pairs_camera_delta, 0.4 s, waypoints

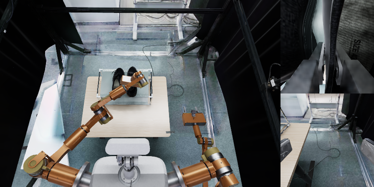R 401 119 1261, -1 -72 70, 100 -2 0, 84. L -96 -63 1253, -29 22 93, 95 16 26, 7. Camera 1414, 1 -38 -92

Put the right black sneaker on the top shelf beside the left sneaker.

R: position x=+1 y=-2 z=+0 | L: position x=+0 y=+3 z=+7 rotation rx=-0.1 ry=+0.0 rz=+0.0 grip=-7
